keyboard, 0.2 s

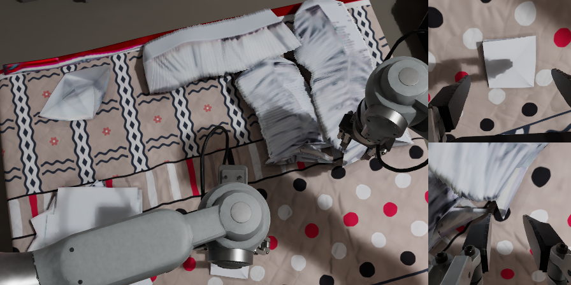R 254 1061 362, 0 100 1, 86 0 -51, 34. L 26 1074 188, 0 100 2, 100 0 -7, 80. Camera 1137, 0 94 34, 100 0 0

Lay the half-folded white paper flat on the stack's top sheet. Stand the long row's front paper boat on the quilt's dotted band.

R> a1 f3 e1 x1 L> d4 f3 s3 k1
